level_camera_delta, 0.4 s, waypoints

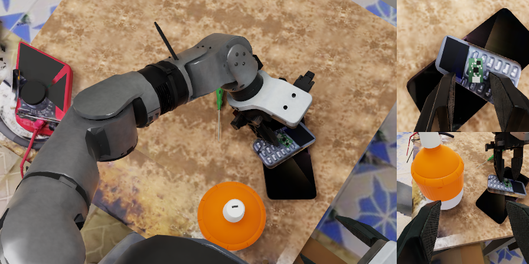R 153 610 38, -64 43 64, 71 2 70, 60. L 125 714 203, 52 77 -38, -57 -1 -82, 30. Camera 754, 0 96 28, 100 0 0

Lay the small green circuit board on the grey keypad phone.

R500500500500500500499 L459447511499481496501
